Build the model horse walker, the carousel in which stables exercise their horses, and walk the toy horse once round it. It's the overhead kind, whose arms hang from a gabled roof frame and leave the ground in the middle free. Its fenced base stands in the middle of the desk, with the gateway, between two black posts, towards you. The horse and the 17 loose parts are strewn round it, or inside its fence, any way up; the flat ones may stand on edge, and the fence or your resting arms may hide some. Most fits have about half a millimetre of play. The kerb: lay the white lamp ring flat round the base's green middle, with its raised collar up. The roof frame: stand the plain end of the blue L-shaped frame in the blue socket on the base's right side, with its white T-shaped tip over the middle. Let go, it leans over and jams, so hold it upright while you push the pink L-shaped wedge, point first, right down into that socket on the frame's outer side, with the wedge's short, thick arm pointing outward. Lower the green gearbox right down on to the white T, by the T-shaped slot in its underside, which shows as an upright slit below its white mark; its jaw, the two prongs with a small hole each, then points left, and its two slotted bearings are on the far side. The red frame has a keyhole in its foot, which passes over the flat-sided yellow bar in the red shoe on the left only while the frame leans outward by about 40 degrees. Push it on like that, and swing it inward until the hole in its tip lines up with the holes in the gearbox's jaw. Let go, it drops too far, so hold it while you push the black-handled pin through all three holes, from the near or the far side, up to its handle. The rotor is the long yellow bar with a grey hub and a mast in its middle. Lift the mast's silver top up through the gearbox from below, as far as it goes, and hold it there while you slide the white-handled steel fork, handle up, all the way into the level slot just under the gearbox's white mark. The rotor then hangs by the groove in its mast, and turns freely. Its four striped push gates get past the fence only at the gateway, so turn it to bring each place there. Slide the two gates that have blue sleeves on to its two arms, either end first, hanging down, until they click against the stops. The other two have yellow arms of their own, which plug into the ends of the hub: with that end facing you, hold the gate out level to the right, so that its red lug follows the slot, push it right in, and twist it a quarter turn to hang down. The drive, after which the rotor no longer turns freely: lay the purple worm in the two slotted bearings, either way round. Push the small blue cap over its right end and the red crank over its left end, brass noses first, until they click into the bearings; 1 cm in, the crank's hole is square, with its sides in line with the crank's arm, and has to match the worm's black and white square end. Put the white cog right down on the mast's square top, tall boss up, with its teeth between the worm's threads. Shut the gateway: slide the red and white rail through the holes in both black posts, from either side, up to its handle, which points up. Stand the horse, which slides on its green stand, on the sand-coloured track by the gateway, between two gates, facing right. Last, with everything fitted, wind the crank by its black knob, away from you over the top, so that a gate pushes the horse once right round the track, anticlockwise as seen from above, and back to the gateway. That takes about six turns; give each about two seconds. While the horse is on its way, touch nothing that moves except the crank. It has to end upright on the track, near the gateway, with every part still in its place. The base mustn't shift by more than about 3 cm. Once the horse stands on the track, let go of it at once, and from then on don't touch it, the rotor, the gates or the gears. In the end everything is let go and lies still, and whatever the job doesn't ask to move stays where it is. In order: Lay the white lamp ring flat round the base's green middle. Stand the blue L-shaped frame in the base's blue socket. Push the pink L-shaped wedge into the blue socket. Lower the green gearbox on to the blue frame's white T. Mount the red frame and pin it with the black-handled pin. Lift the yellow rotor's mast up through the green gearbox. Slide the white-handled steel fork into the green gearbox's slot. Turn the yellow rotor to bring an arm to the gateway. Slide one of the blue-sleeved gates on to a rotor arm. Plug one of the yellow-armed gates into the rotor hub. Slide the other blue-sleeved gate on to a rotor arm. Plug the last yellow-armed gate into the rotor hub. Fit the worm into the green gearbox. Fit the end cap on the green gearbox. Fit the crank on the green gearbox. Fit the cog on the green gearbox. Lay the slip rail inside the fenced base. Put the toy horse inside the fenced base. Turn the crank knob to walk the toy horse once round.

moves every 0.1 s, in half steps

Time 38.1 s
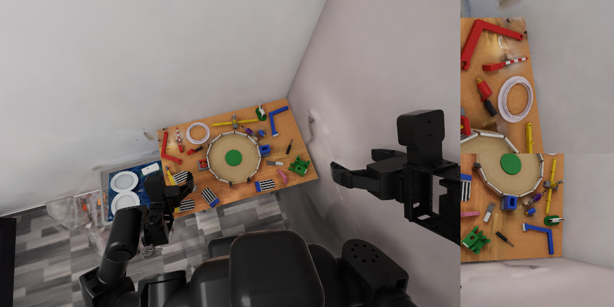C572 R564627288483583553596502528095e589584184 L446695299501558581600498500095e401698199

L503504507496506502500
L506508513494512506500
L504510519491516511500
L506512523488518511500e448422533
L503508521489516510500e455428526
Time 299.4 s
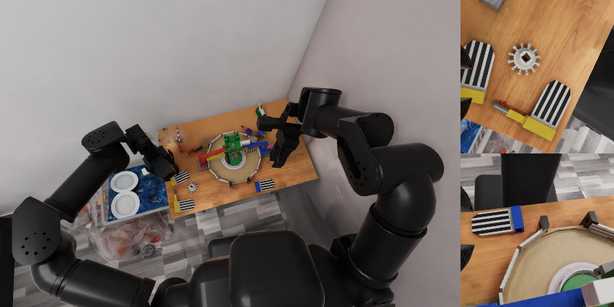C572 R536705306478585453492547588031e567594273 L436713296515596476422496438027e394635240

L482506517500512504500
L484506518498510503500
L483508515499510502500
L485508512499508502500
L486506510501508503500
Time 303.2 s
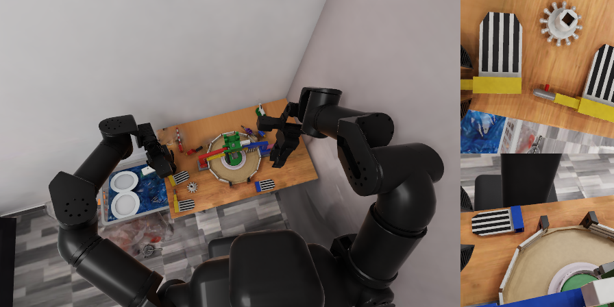C572 R536705306478585453492547588031e567594273 L428730303504596472411491455027e403640254

L498500499500500500473
L498500499500500500481
L498500499500500500491
L498500499500500500491
L498500499500500500491
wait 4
L503492502504496498491e492496490
L511472505512488489491e474486467
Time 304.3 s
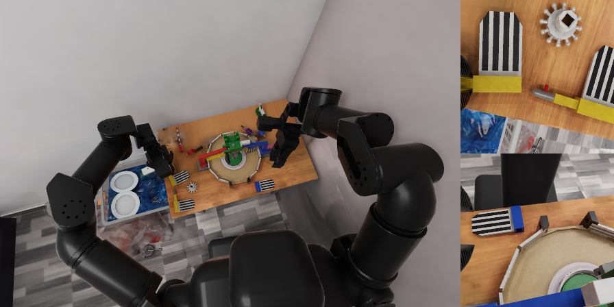C572 R536705306478585453492547588031e567594273 L429729303507596474412493453010e401639251

L523440512521476478491e456476436
L534410517528468471491e444474409
L547388519536466463491e440482390
L554372516540468459491e447496380
L557368511539470461491e456512381
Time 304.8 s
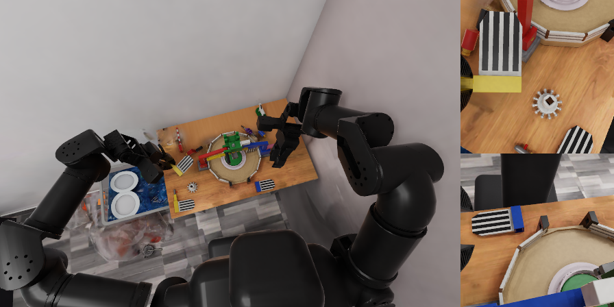C572 R536705306478585453492547588031e567594273 L437707307536593504431529434010e389636229

L554374504537476465491e469524397
L546398499530484472491e480528420
L528436497518490483491e490520453
L514472497507498493491e496508483
L506492499
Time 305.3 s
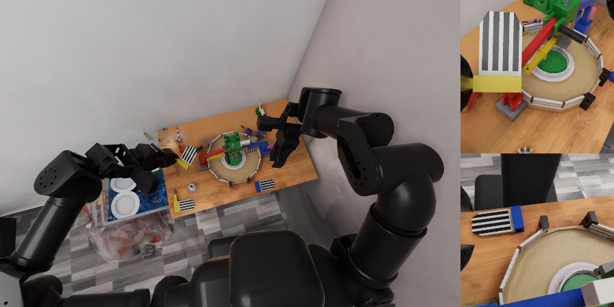C572 R536705306478585453492547588031e567594273 L447686307551581529449556435010e384641212

hold
hold
hold
L502502504e500500500
L509506508502496497491e500502500
L520512513506492494491e499504497
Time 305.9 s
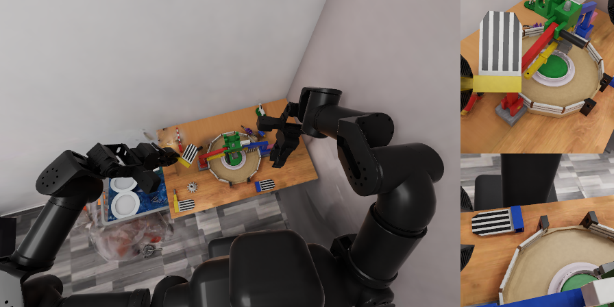C572 R536705306478585453492547588031e567594273 L448687309553579531451558435010e384641213

L531518515509492494491e499506497
L536520521511490490491e498508499
L541522524513488487491e498510499
L546522525516488486491e498512499
L549518524520488487491e498514499
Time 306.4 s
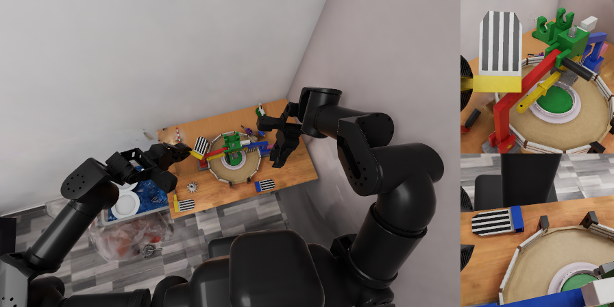C572 R536705306478585453492547588031e567594273 L457690316556569546464570439010e384643212

L549512524524486485491e498514496
L548504521527486484491e498514496
L545496515527488484491e499514497
L544486509530488483491e499514494
L540476504532488483491e499514494
